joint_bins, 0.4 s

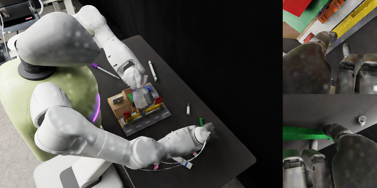R joints 57 -30 26 34 -93 3 2, 630 -306 11, 25 43 -87, -86 51 1, 22, tips -40 -77 198, -37 -106 197, -20 -74 103, 1 -77 96, 20 -84 87. L joints 103 -10 -32 89 -127 4 20, 371 -92 108, 26 6 -96, -3 -100 -7, 22, tips -44 77 198, -41 106 197, -20 74 102, 0 76 96, 18 82 86. Camera 68 -598 1023, 30 52 -80, 86 -50 0

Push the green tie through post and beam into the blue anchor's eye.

128 129 128 126 128 127 129 57 128 128 128 128 128 128 128 128 128 128 128 128 128 128 128 128 128 128 128 128 128 128 66 128 128 128 128 128 128 128 128 128 128 128 128 128 128 128
